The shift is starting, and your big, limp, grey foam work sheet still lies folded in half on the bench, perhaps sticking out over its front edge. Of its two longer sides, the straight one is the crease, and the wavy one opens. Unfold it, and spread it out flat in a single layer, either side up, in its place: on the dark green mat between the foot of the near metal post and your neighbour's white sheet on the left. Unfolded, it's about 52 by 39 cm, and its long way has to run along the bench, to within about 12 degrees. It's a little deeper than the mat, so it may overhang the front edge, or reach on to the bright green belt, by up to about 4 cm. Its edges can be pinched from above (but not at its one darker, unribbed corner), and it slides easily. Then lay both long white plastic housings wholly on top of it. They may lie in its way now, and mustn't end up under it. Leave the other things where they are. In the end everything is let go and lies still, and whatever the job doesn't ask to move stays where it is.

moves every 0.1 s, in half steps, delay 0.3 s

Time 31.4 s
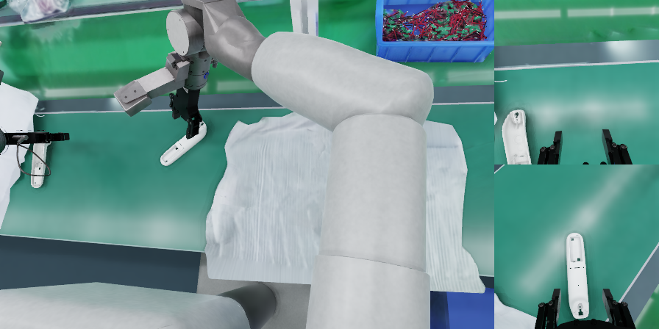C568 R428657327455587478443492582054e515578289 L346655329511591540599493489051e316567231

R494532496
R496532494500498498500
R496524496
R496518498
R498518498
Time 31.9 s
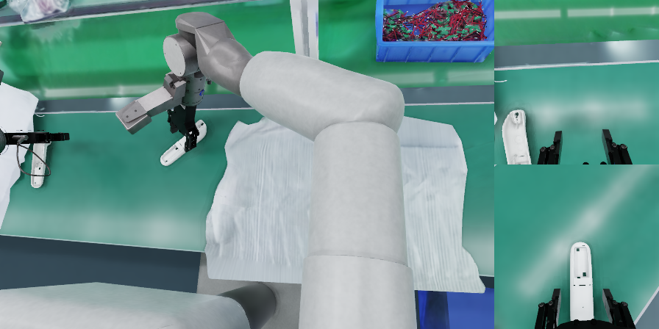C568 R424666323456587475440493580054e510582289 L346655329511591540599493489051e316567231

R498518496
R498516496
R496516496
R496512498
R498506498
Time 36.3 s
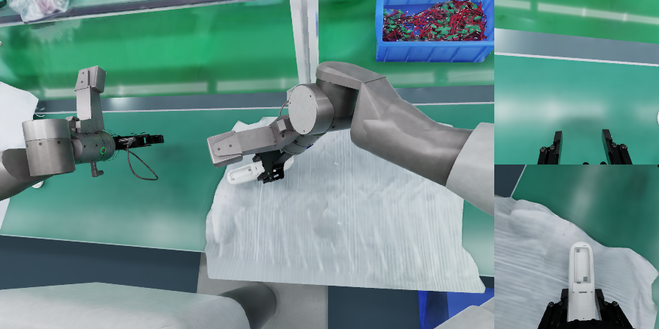C568 R474658300450586495478493597033e566575254 L411657321514591539599485500051e332600262

R570496489500510500490 L574498493500498502500e554446590
R544496494502508500490 L546496500
R546496494502508500490 L546496502
R558496489502508500490 L560500495500496502500
R566498491500510500490 L568498493e573454565
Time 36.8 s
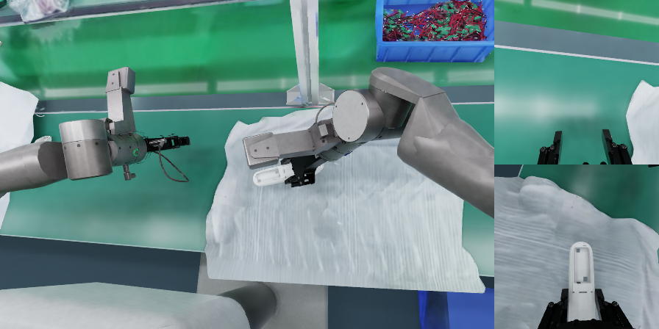C568 R488657297450586498485494599033e573575241 L427657319513591539599485503051e342594278

R544496494500506500490 L546496502
R522498501 L536496502502500504500
R506498502 L536500496
L536498498
L528500499500498502500
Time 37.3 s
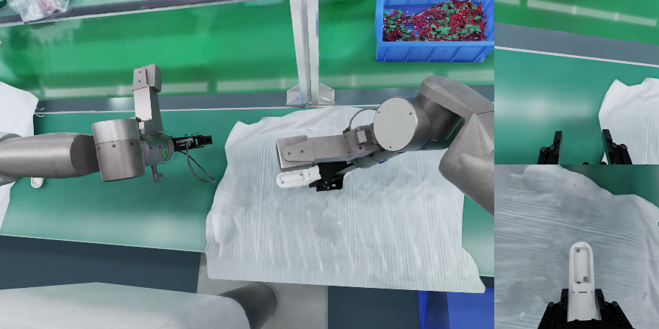C568 R500657295450586501490494599033e576574230 L440657318511591539599486504051e355587289

L522500499
L518498501
L514500499
L514500499
L514500499
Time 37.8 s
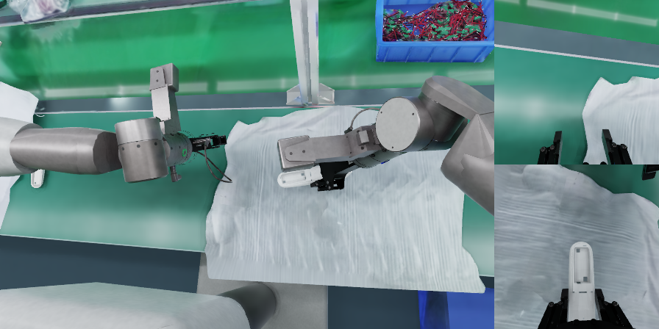C568 R500657295450587501491493599033e576574230 L447657317510591539599487505051e364584294

L512500499
L510500500
L504500500
hold
hold
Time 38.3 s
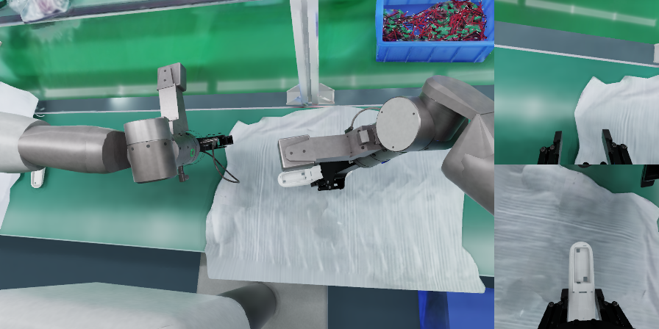C568 R500657295450587501491493599033e576574230 L450657317510591539599487505051e368583296

hold
L500526490498498504500
L499544482498498506500
L499548478498500508500
L499530486
L500524496500500502495
L500526500500498500495
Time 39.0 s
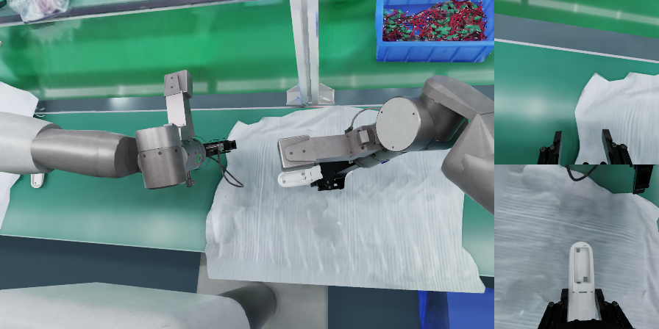C568 R500657295450587501491493599033e576574230 L451662315507592539599490506051e371584296

L500528498
L502524500
L500520500
L500516498
L500516498
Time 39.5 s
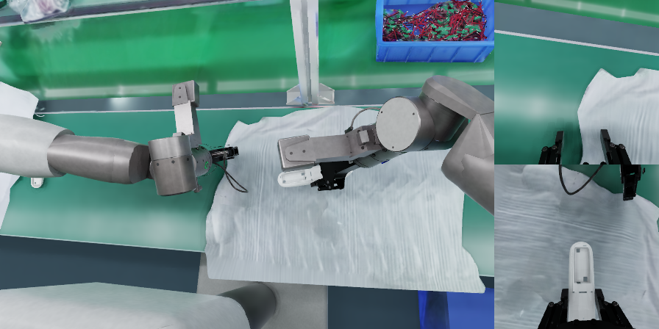C568 R500657295450587501491493599033e576574230 L451668314505592539599491507047e373587296

L502516498
L502516498
L502510498500502500460
L500506498500500500460
L500502498498500500467
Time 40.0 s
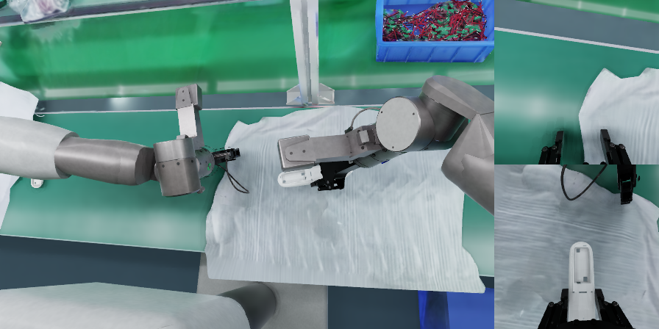C568 R500657295450587501491493599033e576574230 L451671315505592539599491507047e373589296

L502502498498500500486
L502502500500500500495
L502502498500500500495
L500502498500500500495
hold
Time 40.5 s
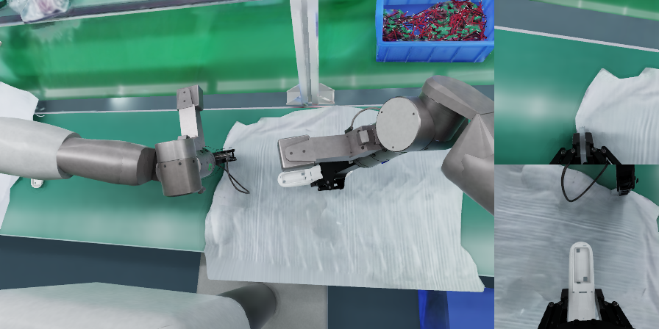C568 R500657295450587501491493599033e576574230 L451672315505592539599491507006e373589296

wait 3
L470498501
L440496505
L436496507
L438494509500502500495
L434494509
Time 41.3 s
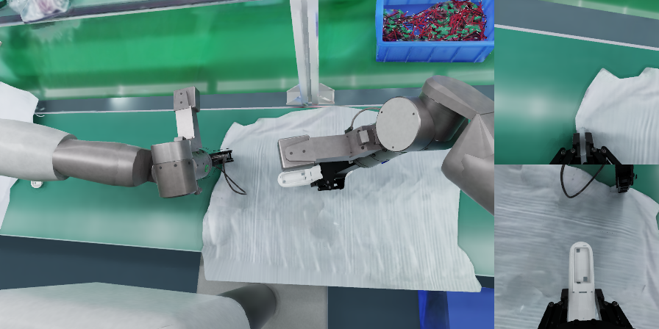C568 R500657295450587501491493599033e576574230 L447672314505592539599491507006e370589295

L430494511
L432496511
L429496513e432494459
L427496513500502502495e432494453
L454498506
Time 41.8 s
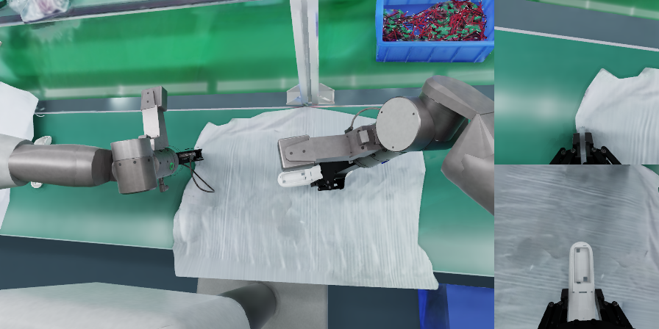C568 R500657295450587501491493599033e576574230 L430672316506592539599491506006e354585289

L456498508
L442498511
L425498515
L452496510
L452496510
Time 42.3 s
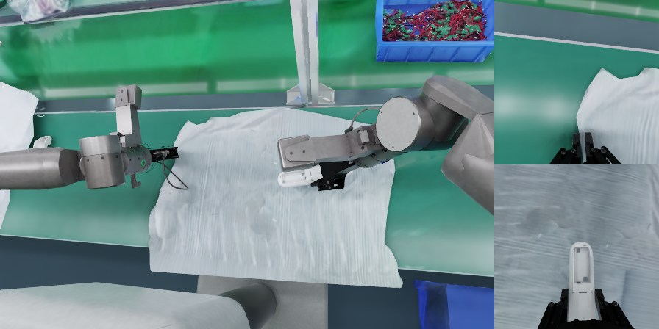C568 R500657295450587501491493599033e576574230 L416672319506592538600492505006e341583280

L441496513
L425498515e455494438
L453498512e470502457
L452500510
L441498513
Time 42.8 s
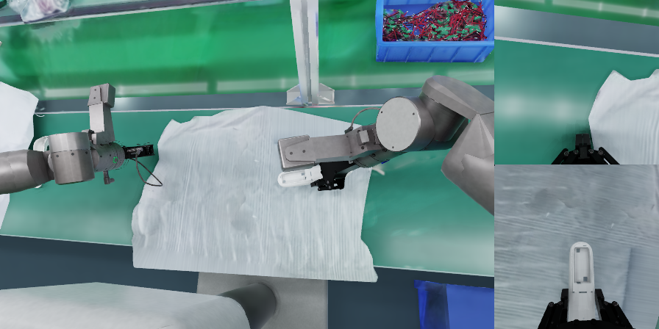C568 R500657295450587501491493599033e576574230 L400671322506592539600492504000e330579269

L423498518502500500500
L449498512
L448498510
L441496513
L423496518
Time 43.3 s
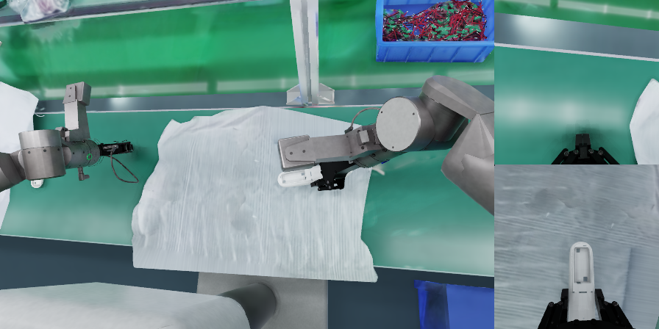C568 R500657295450587501491493599033e576574230 L386672324506592539600492504000e323578258

L449498512
L449498512
L439498513
L421498518
L451496512
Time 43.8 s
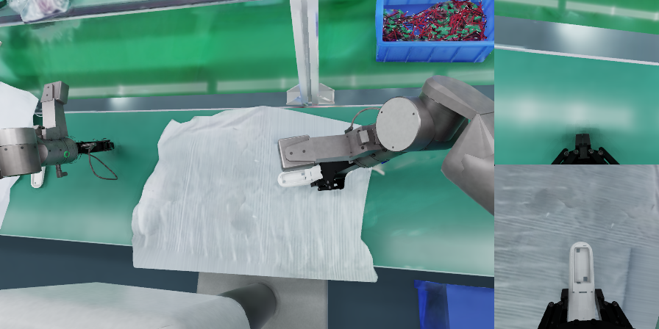C568 R500657295450587501491493599033e576574230 L373672327507592539600491503000e320575249

L451496512
L439496515
L425496517
L449496512
L460496510500500500500
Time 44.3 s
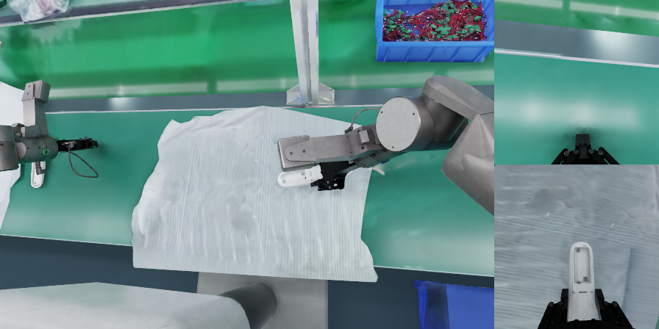C568 R500657295450587501491493599033e576574230 L359672329507592539600491503000e318574243

L462496510
L460494512
L468494509
L476494509
L480496507
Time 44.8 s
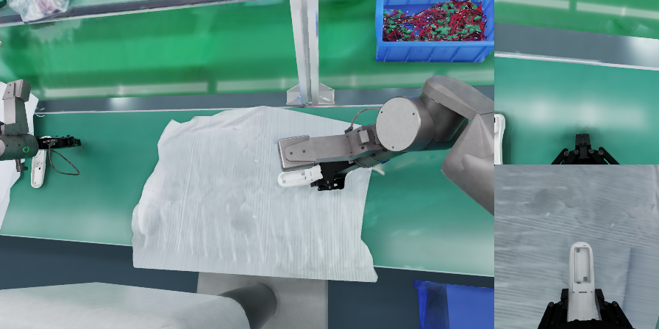C568 R500657295450587501491493599033e576574230 L346672331507592538600491503000e317573240

L482496507
L484496507
L484496507
L484494507
L488494505
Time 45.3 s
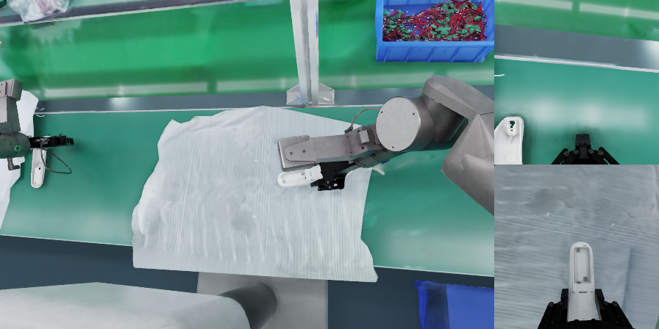C568 R500657295450587501491493599033e576574230 L341672332507592538600492503000e317573239

L494496504
L498496504
L498496504
L498496504
L500496504
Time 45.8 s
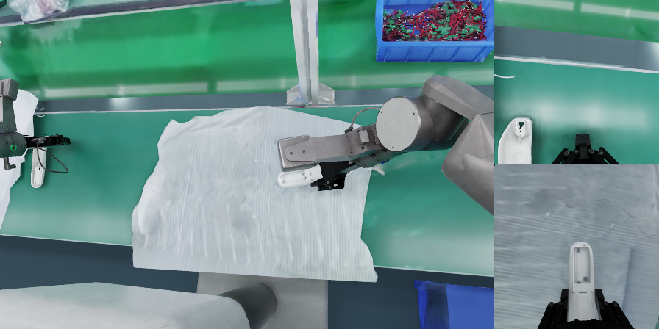C568 R500657295450587501491493599033e576574230 L339672333507592538600492503000e317573239

L500498502
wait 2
L538470496500502500514
L576442491500502500511
L590450490502502500516
L579474486500502502508
L575486483498502502505
L552490492
